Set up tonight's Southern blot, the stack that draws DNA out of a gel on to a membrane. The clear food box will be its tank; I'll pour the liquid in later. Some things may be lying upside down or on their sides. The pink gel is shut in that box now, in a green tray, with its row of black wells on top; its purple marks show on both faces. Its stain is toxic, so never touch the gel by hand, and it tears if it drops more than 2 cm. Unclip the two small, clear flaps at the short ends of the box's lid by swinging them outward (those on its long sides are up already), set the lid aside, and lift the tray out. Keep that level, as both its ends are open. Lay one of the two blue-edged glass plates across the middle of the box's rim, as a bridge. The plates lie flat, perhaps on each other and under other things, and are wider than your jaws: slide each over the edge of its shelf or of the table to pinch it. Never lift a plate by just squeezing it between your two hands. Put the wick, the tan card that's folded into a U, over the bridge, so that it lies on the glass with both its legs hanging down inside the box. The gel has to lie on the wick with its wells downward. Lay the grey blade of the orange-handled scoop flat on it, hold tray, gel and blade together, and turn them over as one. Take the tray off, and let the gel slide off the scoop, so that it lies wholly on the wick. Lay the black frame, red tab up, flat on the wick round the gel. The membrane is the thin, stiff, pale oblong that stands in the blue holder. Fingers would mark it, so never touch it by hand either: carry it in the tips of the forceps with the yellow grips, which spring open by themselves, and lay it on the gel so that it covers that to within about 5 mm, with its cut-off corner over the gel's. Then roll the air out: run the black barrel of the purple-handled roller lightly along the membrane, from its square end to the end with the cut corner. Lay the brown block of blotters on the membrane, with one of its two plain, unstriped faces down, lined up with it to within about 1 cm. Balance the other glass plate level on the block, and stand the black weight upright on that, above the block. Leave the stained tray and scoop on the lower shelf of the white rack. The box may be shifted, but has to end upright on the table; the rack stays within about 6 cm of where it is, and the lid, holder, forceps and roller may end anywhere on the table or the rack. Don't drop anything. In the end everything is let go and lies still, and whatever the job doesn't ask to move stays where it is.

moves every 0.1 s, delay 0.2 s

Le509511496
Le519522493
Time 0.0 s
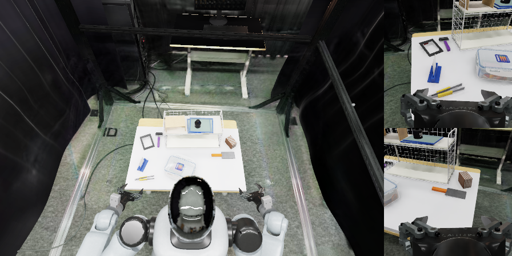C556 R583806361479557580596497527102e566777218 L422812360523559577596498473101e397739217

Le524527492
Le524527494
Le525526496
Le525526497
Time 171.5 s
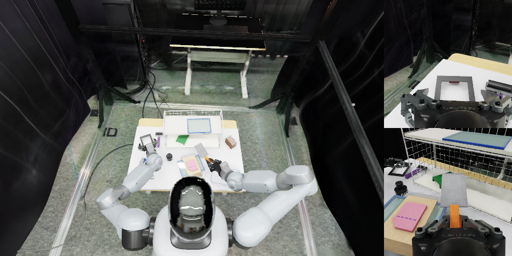C556 R527827413454555569583499556018e623724334 L420844457466548581592500538101e400782322

R499504528498499497490
R497509531495498496490
R496508540495497496490
R499502529498499497490
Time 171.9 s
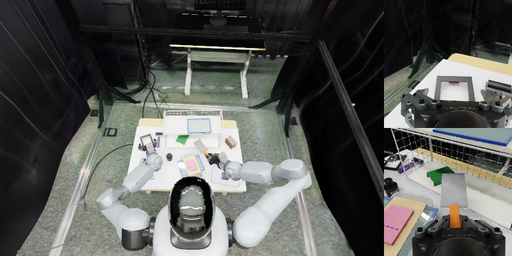C556 R527831422455561565581499558018e619723340 L420843457466548581592500538101e400782322

R500504529497499497490
R497509531494498496490
R497507542495498495490
R499503529498499497490
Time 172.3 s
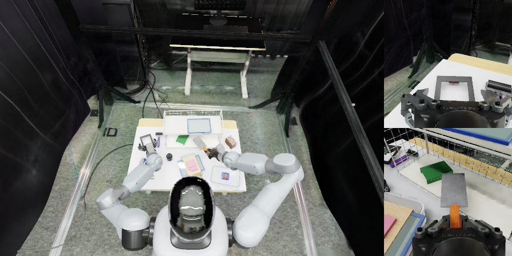C556 R526836434456570557579500562018e611723348 L420843457466548581592500538101e400782322

R500504528498499498490
R498510525495498497490
R498507530496498497490
R499504526497499497490
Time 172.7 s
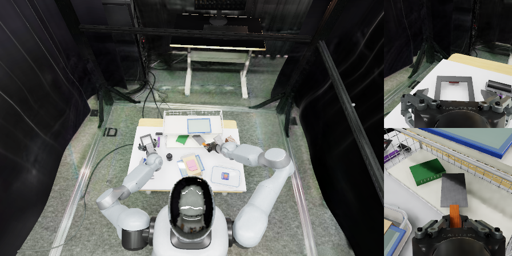C556 R526839445458575550577500564018e603724354 L420843457466548581592500538101e400782322

R501503518
R498505510
R499509505499500500490
R498509503
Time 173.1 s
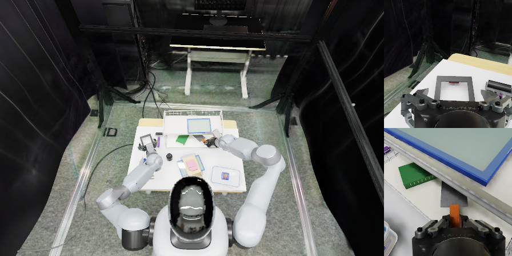C556 R526842453460579547576500565018e595726359 L420843457466548581592500538101e400782322

R498506504
R498506503
R498504502
R499503502
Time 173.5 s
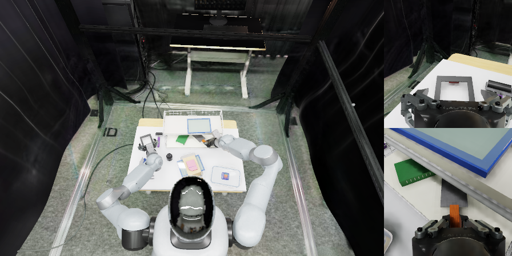C556 R526845454460579546576500565018e593728360 L420843457466548581592500538101e400782322

R498503502
R497505501
R498504500
hold
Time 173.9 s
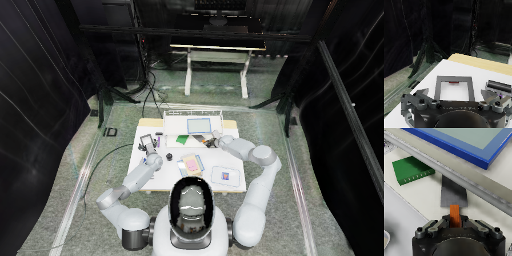C556 R526847455460579546576500565018e592729360 L420843457466548581592500538101e400782322

hold
R499500500499500500516
R499500500499500500516
R499501500499500500514
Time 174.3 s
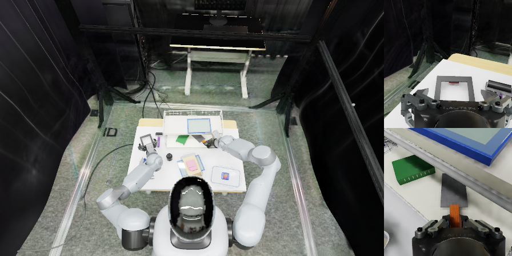C556 R526848455460579546576500565019e592730360 L420843457466548581592500538101e400782322

R500501500500500500505
hold
hold
hold
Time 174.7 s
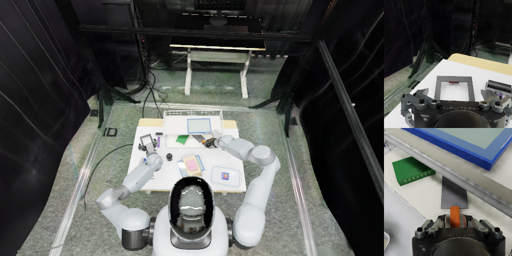C556 R525848455459579546576501565033e592730361 L420843457466548581592500538101e400782322

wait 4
L497505507
L495508512
L493509513
L493509510
L495507508
L496506506
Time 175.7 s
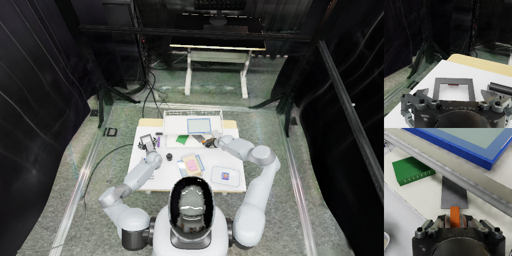C556 R525848455459579546576501565033e592730361 L419846461466548581592500538101e402782325

L498505505
L498505505
L498505505
L498504505
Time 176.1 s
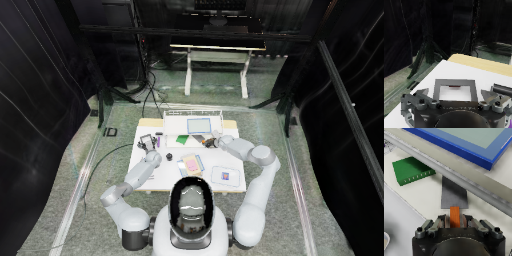C556 R525848455459579546576501565033e592730361 L417847464466548581592500539101e404782326

L498504504
L499503502500501500470
L500502501500501500470
L499501500500500500477
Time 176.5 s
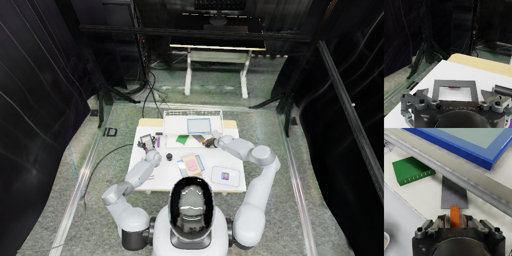C556 R525848455459579546576501565033e592730361 L417848466466548581592500538097e405782328

L499501499500500500488
L499501500500500500488
L500501500500500500488
L500502499
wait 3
R507487491 L501487498
R513474482 L502473497500500499490
R503464479502495506500 L510466491502501491490
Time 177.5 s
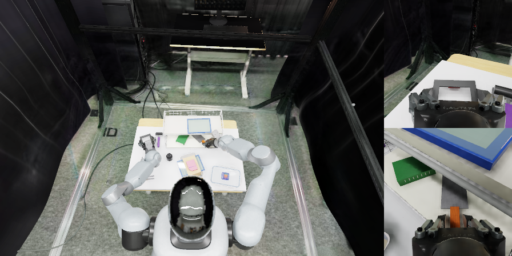C556 R526848454460579546576501566033e593729360 L416848465466548581592500538083e404782327

R485461478503491513500 L517468483502502485490
R481467474503490516500 L520472476502503482490
R480466475504490516500 L524470476502503481490
R480466475504490516500 L523470475502503481490e483499468
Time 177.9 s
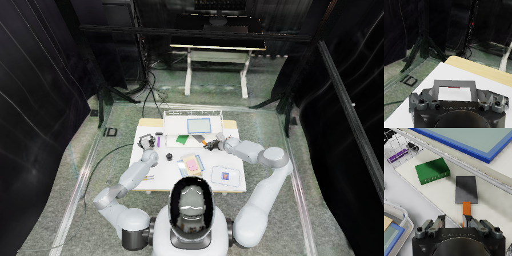C556 R525837443448574543569508571033e604724354 L420839459475553581592487537083e396780321

R479466474504490517500 L524469476503503481490e486499468
R480467474504490517500 L522471475503502480490
R481469474503490516500 L521469475503502481490
R481468475504490516500 L521470475502502481490
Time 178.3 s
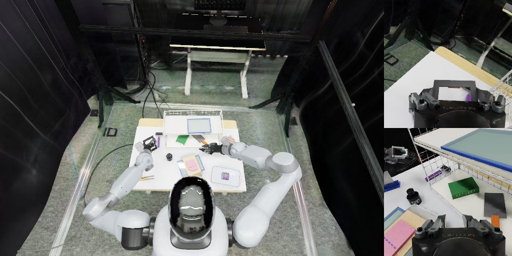C556 R517825431426557537555519582033e611724348 L428830448493557582586462534083e388778308

R481468475504490516500 L522470475502503481490
R483470476503490515500 L519471477502503483490
R484471479503491515500 L518475478502502484490e493494474
R489478488503494511500 L514480485502501488490e497498480
